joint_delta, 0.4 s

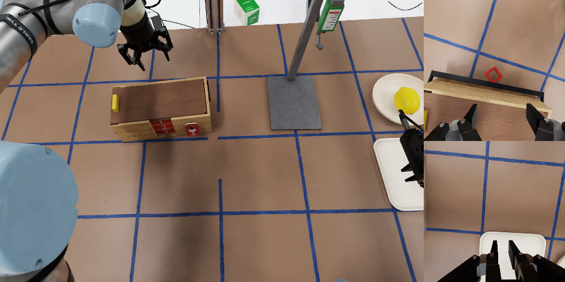R joints 59 -107 129 -114 -90 234, 360 -439 180, 0 0 -100, 100 8 0, 19. L joints -93 -124 -71 -72 84 -22, 719 173 177, 2 -12 -99, 32 -94 12, 72. Camera 177 -12 798, 42 4 -91, -2 -100 -5

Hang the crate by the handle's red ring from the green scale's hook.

R500500500500500500499 L486448577460557602501
